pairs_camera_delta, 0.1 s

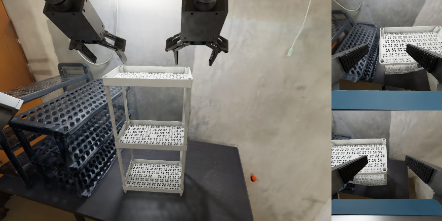R 85 -146 488, 7 21 97, 99 5 -9, 93. L -178 -158 511, 8 22 97, 99 6 -10, 92. Base. Camera 728, 0 -88 -47

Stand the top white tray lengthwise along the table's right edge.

R: position x=+0 y=+0 z=+0 rotation rx=+0.0 ry=+0.1 rz=+0.0 | L: position x=+0 y=+0 z=+0 | base forward=+10 left=-2 turn_left=+0.4
